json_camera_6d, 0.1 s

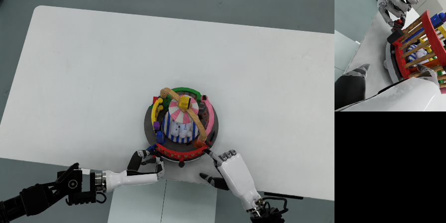R 103 154 740, -85 -15 50, -5 -93 -37, 79, tips -26 117 207, -28 206 207, -39 127 163, -60 130 156, -82 134 150. L -33 122 748, 39 -62 68, 86 51 -4, 5, tips 29 126 187, 30 166 198, 37 127 148, 58 132 142, 80 136 135. Camera 773, -1 -29 -96
{"right": {"position": [0.103, 0.154, 0.740], "rotation": [-0.519, 0.342, -0.783, -0.052, -0.927, -0.371], "gripper": 0.079, "thumb": [-0.026, 0.117, 0.207], "index": [-0.028, 0.206, 0.207], "middle": [-0.039, 0.127, 0.163], "ring": [-0.060, 0.130, 0.156], "little": [-0.082, 0.134, 0.150]}, "left": {"position": [-0.033, 0.122, 0.748], "rotation": [0.324, -0.603, -0.729, 0.861, 0.508, -0.037], "gripper": 0.005, "thumb": [0.029, 0.126, 0.187], "index": [0.030, 0.166, 0.198], "middle": [0.037, 0.127, 0.148], "ring": [0.058, 0.132, 0.142], "little": [0.080, 0.136, 0.135]}}

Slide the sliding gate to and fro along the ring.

{"right": {"position": [0.104, 0.153, 0.740], "rotation": [-0.515, 0.346, -0.784, -0.059, -0.927, -0.370], "gripper": 0.084, "thumb": [-0.026, 0.117, 0.207], "index": [-0.028, 0.205, 0.207], "middle": [-0.039, 0.127, 0.163], "ring": [-0.060, 0.130, 0.156], "little": [-0.082, 0.134, 0.150]}, "left": {"position": [-0.031, 0.126, 0.747], "rotation": [0.325, -0.605, -0.727, 0.855, 0.516, -0.048], "gripper": 0.000, "thumb": [0.029, 0.126, 0.187], "index": [0.030, 0.167, 0.198], "middle": [0.037, 0.127, 0.148], "ring": [0.058, 0.132, 0.142], "little": [0.080, 0.136, 0.135]}}
